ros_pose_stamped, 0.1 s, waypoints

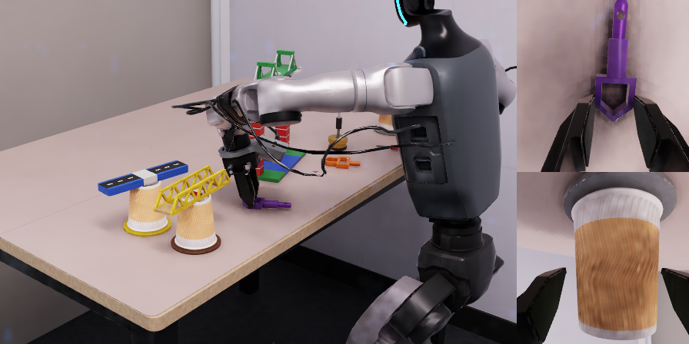R 264 -395 56, 57 -51 -64, 67 74 -1, 81. L 259 179 17, -22 -12 -97, -44 90 -1, 31. Camera -489 1169 564, 55 -75 -37, -80 -60 1
right_pose: {position: {x: 0.2638, y: -0.3949, z: 0.0555}, orientation: {x: 0.323, y: 0.847, z: -0.153, w: 0.392}}
right_gripper: {position: 0.0806}
left_pose: {position: {x: 0.2593, y: 0.1788, z: 0.0175}, orientation: {x: 0.222, y: -0.967, z: 0.035, w: 0.121}}
left_gripper: {position: 0.0315}

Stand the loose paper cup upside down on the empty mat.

right_pose: {position: {x: 0.2537, y: -0.3835, z: 0.0833}, orientation: {x: 0.324, y: 0.847, z: -0.148, w: 0.394}}
right_gripper: {position: 0.0818}
left_pose: {position: {x: 0.2597, y: 0.1783, z: 0.0180}, orientation: {x: 0.222, y: -0.967, z: 0.032, w: 0.121}}
left_gripper: {position: 0.0195}
